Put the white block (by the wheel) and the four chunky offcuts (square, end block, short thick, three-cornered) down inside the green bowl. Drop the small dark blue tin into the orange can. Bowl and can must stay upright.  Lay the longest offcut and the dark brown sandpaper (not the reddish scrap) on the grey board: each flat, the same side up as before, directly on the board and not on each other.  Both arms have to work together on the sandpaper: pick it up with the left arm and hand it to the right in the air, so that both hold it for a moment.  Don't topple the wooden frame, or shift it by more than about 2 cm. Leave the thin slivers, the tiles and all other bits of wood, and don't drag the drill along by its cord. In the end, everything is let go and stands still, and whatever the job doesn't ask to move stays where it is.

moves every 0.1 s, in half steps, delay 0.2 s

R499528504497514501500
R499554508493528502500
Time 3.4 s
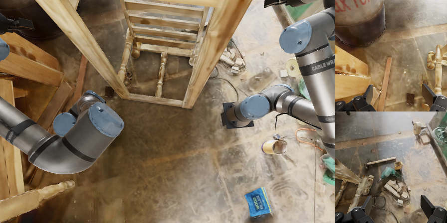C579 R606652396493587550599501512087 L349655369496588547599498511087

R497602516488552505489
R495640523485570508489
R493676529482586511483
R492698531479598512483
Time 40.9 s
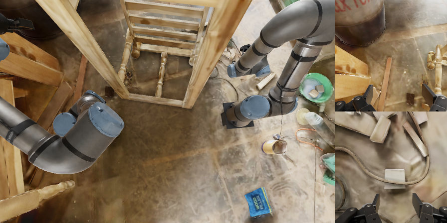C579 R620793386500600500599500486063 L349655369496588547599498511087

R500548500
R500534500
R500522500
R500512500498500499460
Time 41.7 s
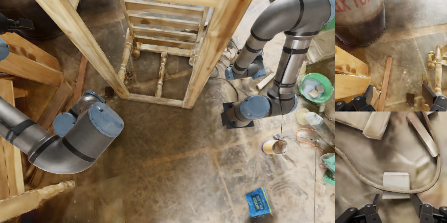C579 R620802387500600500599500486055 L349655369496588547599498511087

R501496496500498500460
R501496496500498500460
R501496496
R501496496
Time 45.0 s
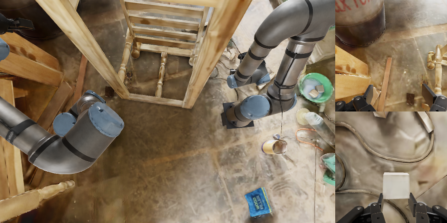C579 R617792373500600500599500486048 L349655369496588547599498511087

hold
R503474499
R505446497
R544426487500494500490
R582414474500488500490
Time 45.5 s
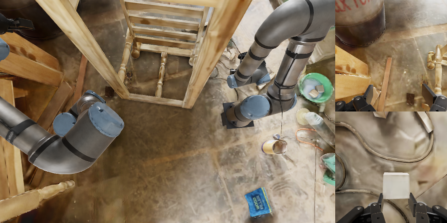C579 R617791373500600500599500486048 L349655369496588547599498511087

R631432460500480500490
R668454447500474500490
R694474441500470500490
R707488437500468500490
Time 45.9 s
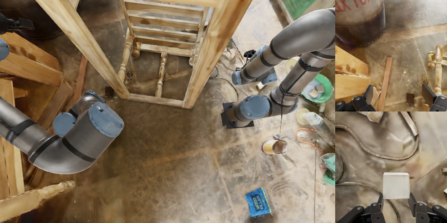C579 R625783371500600500600500490048 L349655369496588547599498511087

R716496437500466500490
R718500438501466498490
R723502442500464500490
R724504444500464500490
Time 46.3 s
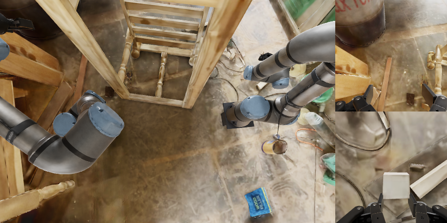C579 R649780364500600500600500503048 L349655369496588547599498511087

R727504449500464500490
R729504454500464500490
R729504462500466500490
R731504467500466500490
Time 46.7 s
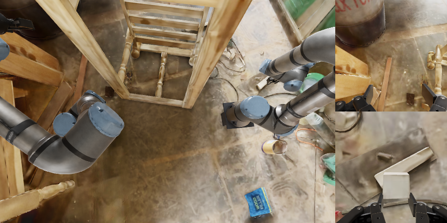C579 R672780359500600500599500516048 L349655369496588547599498511087

R731504476500466500490
R731504480500466500490
R731504486500466500490
R732504491500464500490
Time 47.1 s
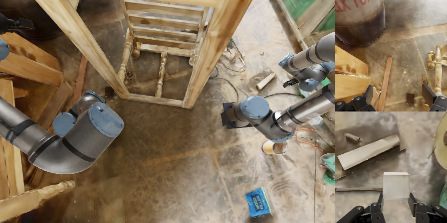C579 R703781355500600500595500532048 L349655369496588547599498511087

R725504493500466500490
R716504494500466500490
R685504494500472500490
R655504495500476500490
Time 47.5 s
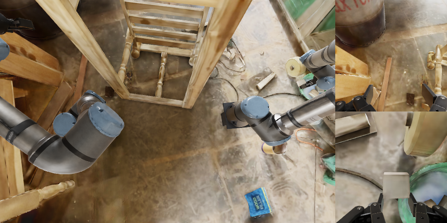C579 R730781354500600500589500545048 L349655369496588547599498511087

R606504496500484500490
R566504496500490500490
R537504497
R517504499
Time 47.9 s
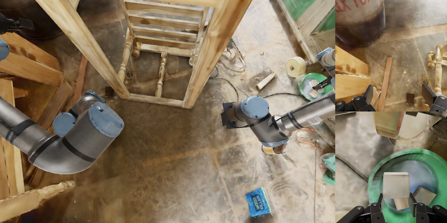C579 R750781353500600500584500554048 L349655369496588547599498511087

R509502499
R504502499
hold
hold
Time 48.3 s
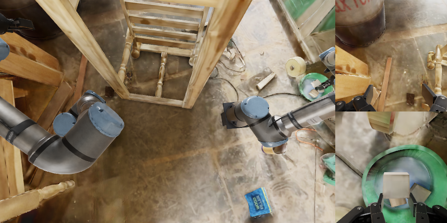C579 R753781353500600500583500555048 L349655369496588547599498511087

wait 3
R499532502500498500490
R499562502500496500490
R499592504
R499612504500494500490
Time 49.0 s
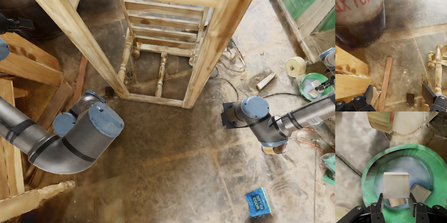C579 R753783353500600500583500556048 L349655369496588547599498511087

R499602504
R499588502
R499560502
R501538503
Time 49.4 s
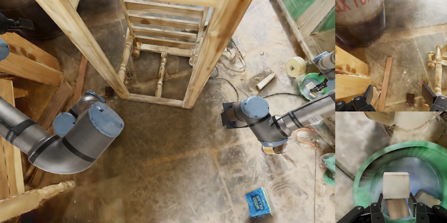C579 R753794353500600500582500557048 L349655369496588547599498511087

R501520503500500500514
R501510503500500500511
R501504503501500498511
R501500503501500498511
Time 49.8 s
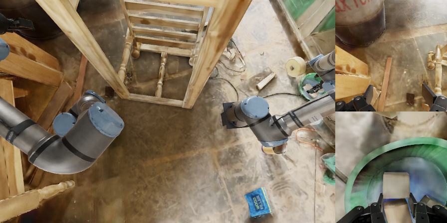C579 R753800353499600500582501558048 L349655369496588547599498511087

R499500502501500498508
hold
hold
hold
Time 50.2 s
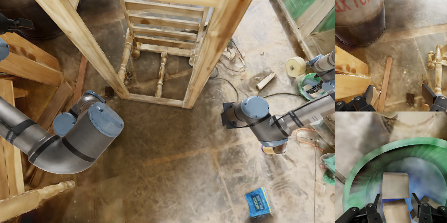C579 R753801354500600500582500558059 L349655369496588547599498511087

hold
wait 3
R502466501
R502436501
R482394505499504502500
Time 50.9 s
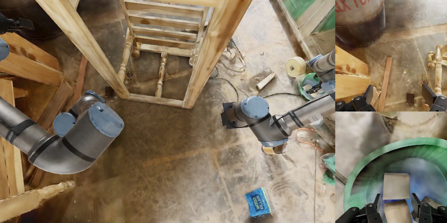C579 R753801354500600500582500558059 L349655369496588547599498511087

R463362509499508502500
R411370522499520502492
R366386532500532500492
R325416542500542500486
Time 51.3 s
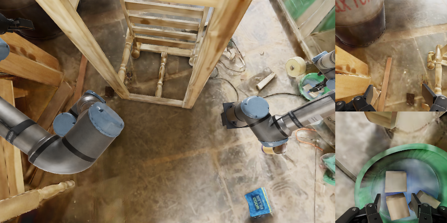C579 R751790354500600500583500556059 L349655369496588547599498511087

R297440550500548500486
R284458558500552500489
R277472565500554500490
R278484576500556500493
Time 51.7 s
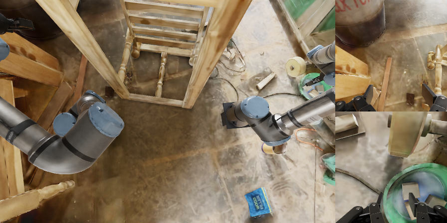C579 R732778359500600500590500543048 L349655369496588547599498511087

R279492584500556500494
R284502596500556500500
R288508604500556500500
R290514611500556500500
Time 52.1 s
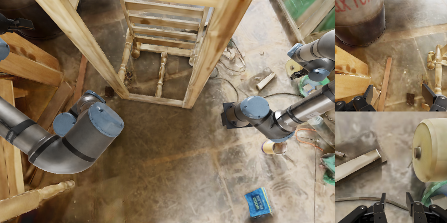C579 R706775368500600500598500521040 L349655369496588547599498511087

R293518614500556500500
R294520617500556500500
R294522618500556500500
R295522621500556500500
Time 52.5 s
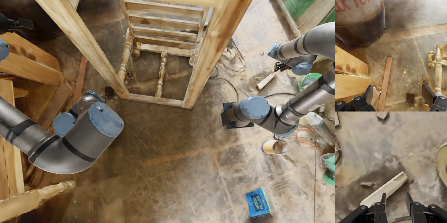C579 R681777382500600500600500498039 L349655369496588547599498511087

R293522620500556500500
R294524618499556502500
R294526618499556502500
R300524618500554500500
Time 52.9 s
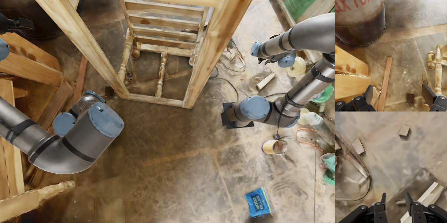C579 R657779396500600500597500475039 L349655369496588547599498511087

R305524616500554500500
R331520599500546500500
R358518582498540499500
R400514556498526499500
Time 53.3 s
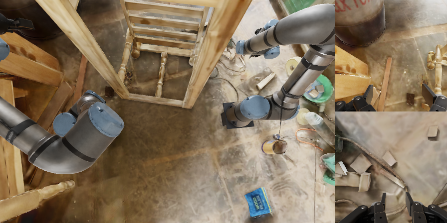C579 R636781409500600500590500456039 L349655369496588547599498511087

R438510535498516499500
R467508519498508499500
R483506507
R493504502
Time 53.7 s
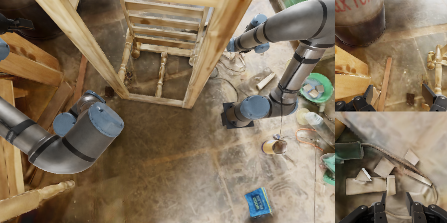C579 R619783419500600500582500443039 L349655369496588547599498511087

R496504501
hold
hold
hold
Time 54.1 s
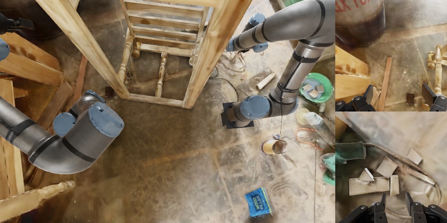C579 R618783420500600500581499442039 L349655369496588547599498511087

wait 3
R502522501502496501500
R502544501502492501500
R502566501502490501500
R501582498500490500500
R501580498500492500500
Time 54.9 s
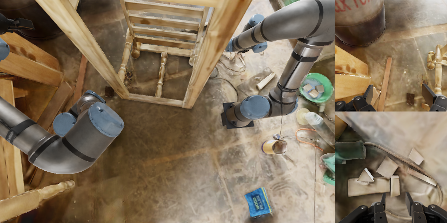C579 R618786420500600500582500443039 L349655369496588547599498511087

R498572499
R499558502
R499546502
R499532502
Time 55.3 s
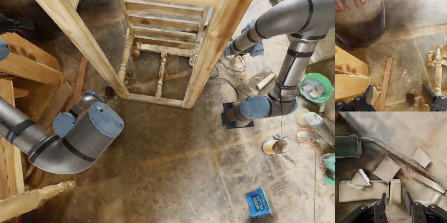C579 R618795419500600500584499446039 L349655369496588547599498511087

R499520502
R499510502500500500461
R499504502500500500461
R499502502500500500461
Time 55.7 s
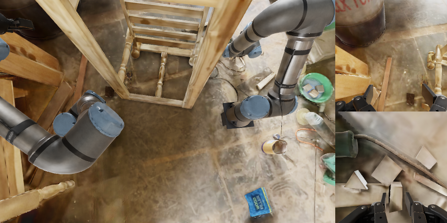C579 R618799419500600500584499446039 L349655369496588547599498511087

hold
R500500500500500500476
R500500500500500500478
R500500500500500500478
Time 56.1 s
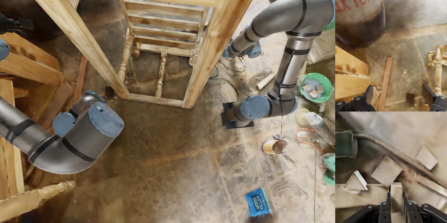C579 R618800420500600500584499446022 L349655369496588547599498511087

R500470500500500500478
R500440500
R511396493500502500490
R522358484500504500490
R559358454500510500490
R595368428500516500490
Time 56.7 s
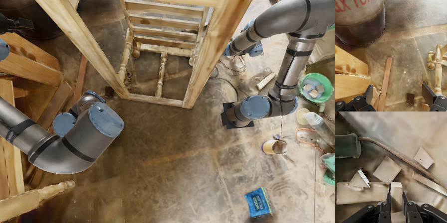C579 R618794420500600499584499446022 L349655369496588547599498511087

R631400399500522500490
R656428380500526500490
R671448368500530500490
R677462362500530500490
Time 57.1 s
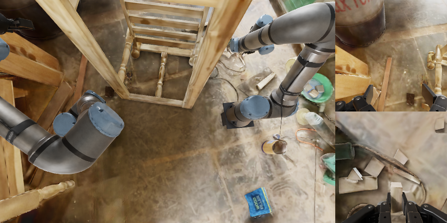C579 R628779413500600499581499441022 L349655369496588547599498511087

R680468358500532500490
R683472357500532500490
R685472358500532500490
R685474358500532500490
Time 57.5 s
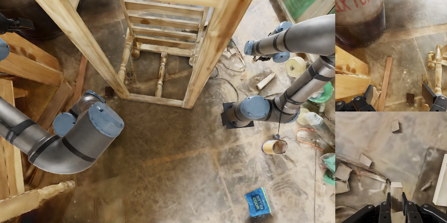C579 R649774397500600499573499432022 L349655369496588547599498511087

R689478363500532500490
R694482369500532500490
R702488382500532500490
R708492395502532501490
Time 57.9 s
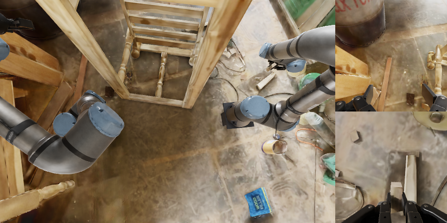C579 R671771381500600499563499422022 L349655369496588547599498511087

R714502411500532500490
R720510424500532500490
R723520446500532500490
R725528459500532500490
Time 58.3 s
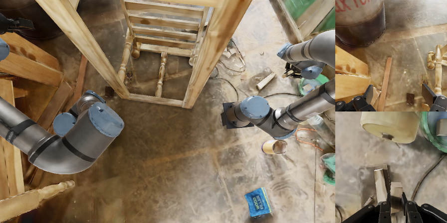C579 R693770370500600500554500416022 L349655369496588547599498511087

R727536481500532500490
R726544497500530500490
R718550514499528502490
R708552527499526502490
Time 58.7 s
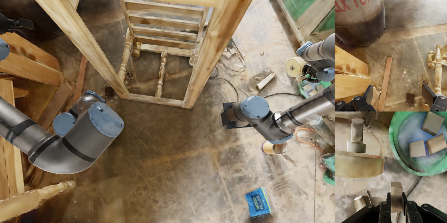C579 R723773364500600500540500409022 L349655369496588547599498511087

R675548529499522502490
R646542530500518500490
R598530521500512500490
R561518513500508500490
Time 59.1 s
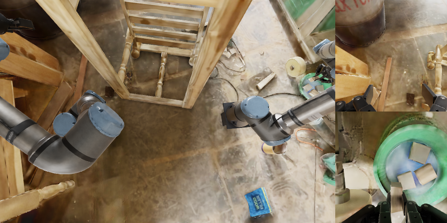C579 R748779367500600499531500405022 L349655369496588547599498511087

R532510506
R514504502
R506502500
hold
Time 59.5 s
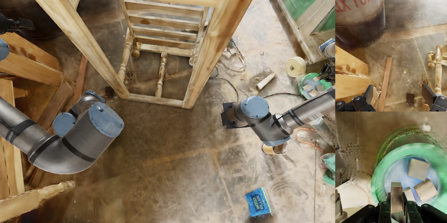C579 R757782369500600500527500404022 L349655369496588547599498511087

hold
hold
hold
hold
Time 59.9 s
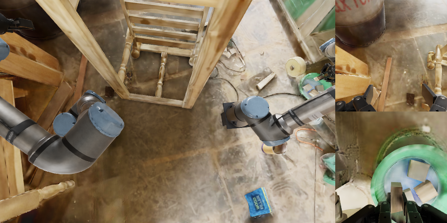C579 R758782369500600499526500403022 L349655369496588547599498511087

R500528500
R499556502
R499582502
R499600502
R499592502
R501580503
R501554503
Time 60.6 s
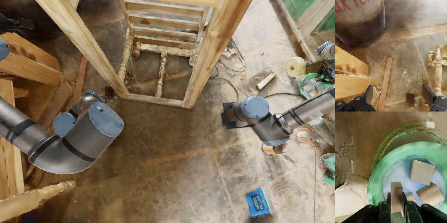C579 R758790369500600499526499403022 L349655369496588547599498511087

R501534503
R501518503500500500514
R501508503500500500511
R502504501500500500511
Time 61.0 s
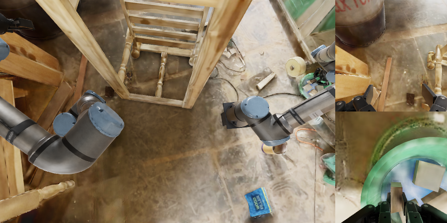C579 R758798369500600499526499403022 L349655369496588547599498511087

R502500501500500500511
R500498500500500500506
hold
hold
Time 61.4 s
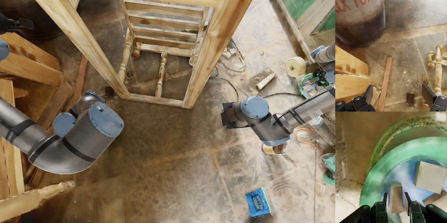C579 R758799369500600499526499403033 L349655369496588547599498511087

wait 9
R502470501
R502438501
R484392497
R468358494
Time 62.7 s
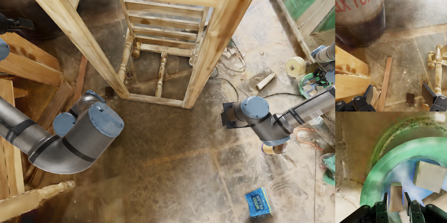C579 R758798369500600499526499403033 L349655369496588547599498511087

R418352486500498500507
R376356479500498500507
R335374470500498500513
R307390465500496500513
